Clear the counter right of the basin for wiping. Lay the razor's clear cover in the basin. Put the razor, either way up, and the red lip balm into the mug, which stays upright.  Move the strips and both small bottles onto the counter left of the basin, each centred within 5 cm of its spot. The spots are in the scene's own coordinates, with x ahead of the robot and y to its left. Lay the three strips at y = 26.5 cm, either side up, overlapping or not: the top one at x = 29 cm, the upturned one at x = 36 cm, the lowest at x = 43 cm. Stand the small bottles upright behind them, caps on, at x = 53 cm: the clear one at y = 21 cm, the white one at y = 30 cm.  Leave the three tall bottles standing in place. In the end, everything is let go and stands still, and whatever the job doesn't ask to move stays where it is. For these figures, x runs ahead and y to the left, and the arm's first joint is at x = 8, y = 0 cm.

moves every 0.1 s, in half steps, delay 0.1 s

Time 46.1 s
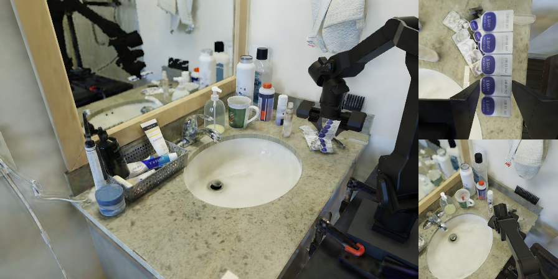C530 R592611447520593531582501443041

hold
R493500499499496503490
R472504497498486501490
R440506493498470501490
R410510484496454500490
R388514472496442500490
R368514457496430500490
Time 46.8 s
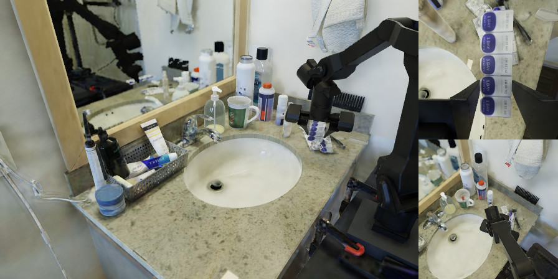C530 R578612444512594533593501464041

R358516439496420500490
R349518417497410497490
R349518397497404499490
R353518376497400499490
R367518357499396498490
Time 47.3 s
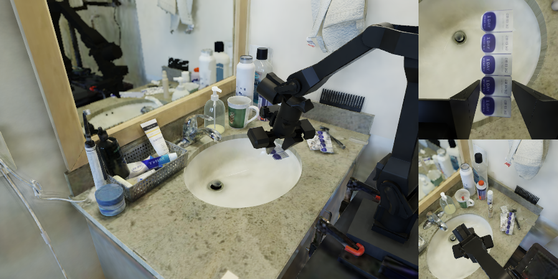C530 R543616425488595529593501537041

R383518339500394500490
R402516329501394502490
R424516324501398502490
R446514323502400504490
R469510331502406506490
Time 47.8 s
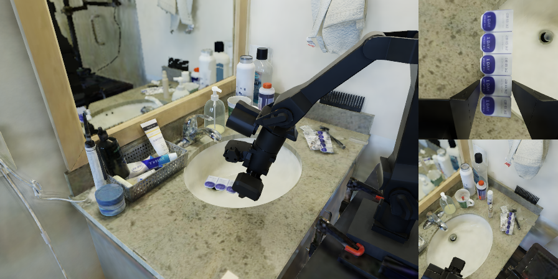C530 R518620384469595507527502596041

R487510344502414506490
R499508361501424506490
R510506380501436506490
R515506404502448504490
R511502430502460504490
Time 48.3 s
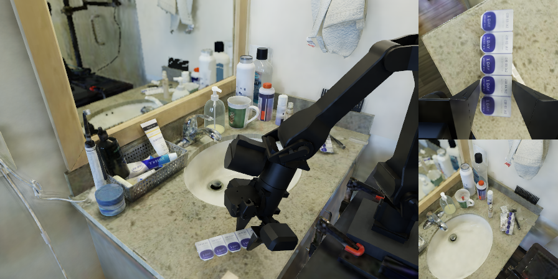C530 R516623349467593485461501592041

R508502462501476502490
R504502485498490501490
hold
hold
hold
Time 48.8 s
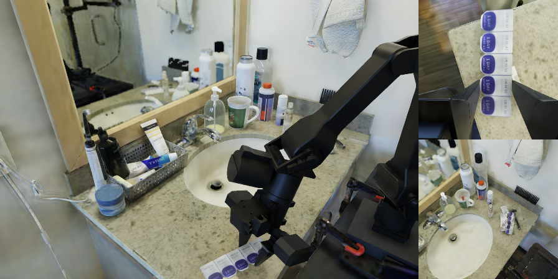C530 R517623343468593479448501585041

hold
R502512499
R500524500502502499490
R503530501
R503524501
R501520502
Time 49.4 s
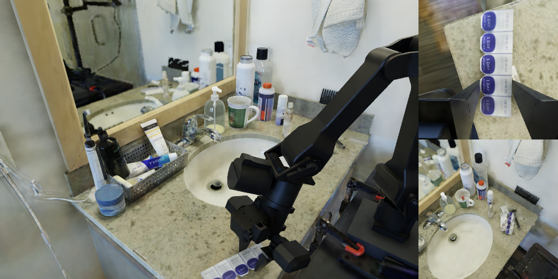C530 R518628343469593480448501586041

R501516502
R501510502500500500514
R502504499500500500512
R500500500500500500508
hold
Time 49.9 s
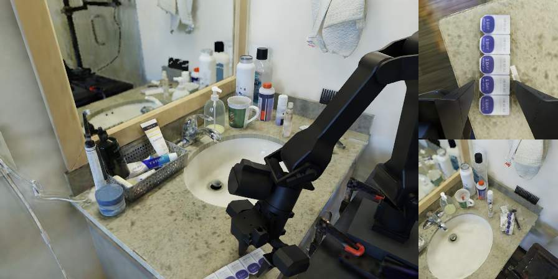C530 R518630343469593480448501586050

hold
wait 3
R500476500
R500452500
R500436500501500502477
R502436499500500500477
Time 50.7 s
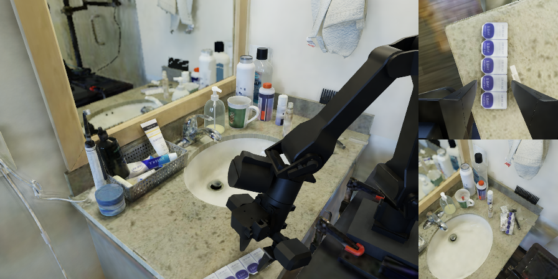C530 R518622343469593480448501586039

R500460500500500500489
R501488502500500500509
hold
hold
hold
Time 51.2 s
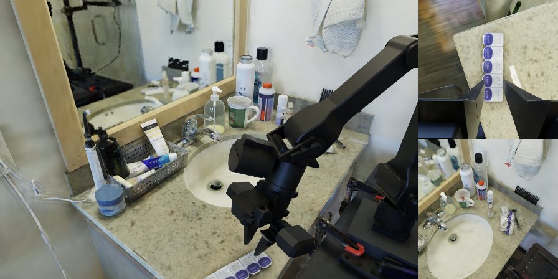C530 R518617343469593480448501586027

hold
R497500503
R494498516500506500500
R490500533500512500500
R486500549498518501500
R485502567501524502500
R485500582499528503500
R487500597499534503500
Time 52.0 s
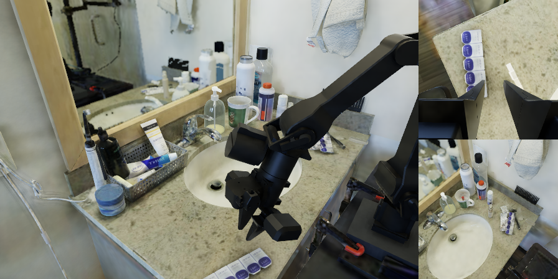C530 R515617356465592486463500593027

R492500612499538503500
R499502624500542500500
R510500635501544502500
R524498642499546503500
R541500650499548503500
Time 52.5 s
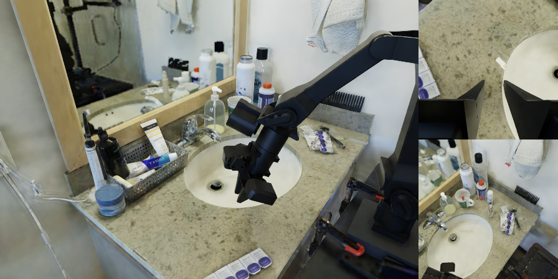C530 R516617387460592499500501600027

R554502651501550502500
R571502650502552504500
R587502647502554504500
R604502640501554502500
R616502629501552502500
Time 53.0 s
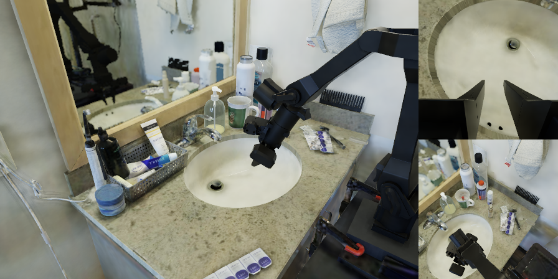C530 R532618421461591516540501592027

R629502617501552502500
R639502606503552503500
R646502592503550501500
R647504574501548502500
R646502557503544501500
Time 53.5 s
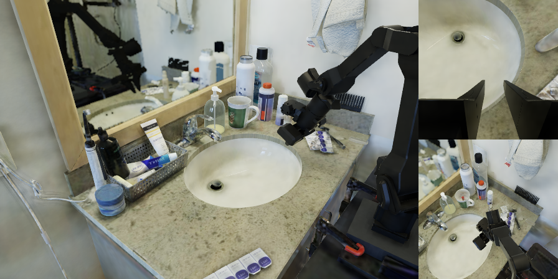C530 R566619447471590533576501565027

R642504541503542501500
R634502529503538501500
R624502521503536501500
R611502511503532501500
R593502504500526500500
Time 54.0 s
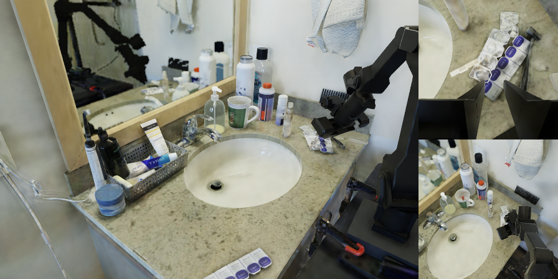C530 R599619455483589543594500535027

R576502500500520500500
R552500499500514500500
R532502497500508500500
R511500500
hold
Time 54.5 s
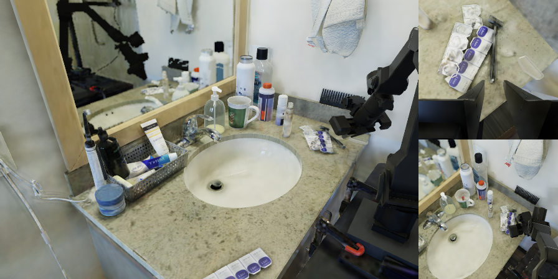C530 R613619455489589545598501522027

hold
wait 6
R498512505500506500500
R495522509500512500500
R494526511500516500500
R497522508500512500500
